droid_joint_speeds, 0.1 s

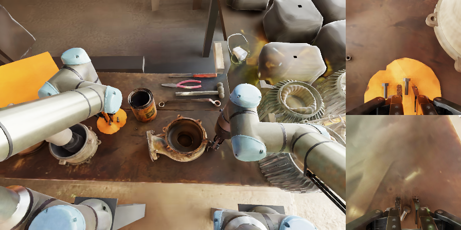R joints 89 -94 141 -130 -85 -58, 299 -153 25, -15 9 -98, -83 53 17, 21. L joints 76 -79 125 -123 -97 -25, 400 309 26, -25 -6 -97, -22 98 0, 18. Camera 81 -8 755, 43 4 -90, 4 -100 -3

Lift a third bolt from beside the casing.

[0.01, 0.07, 0.01, -0.08, 0.00, 0.02, 0.76, 0.01, -0.12, -0.08, 0.20, 0.00, 0.01, 0.73]
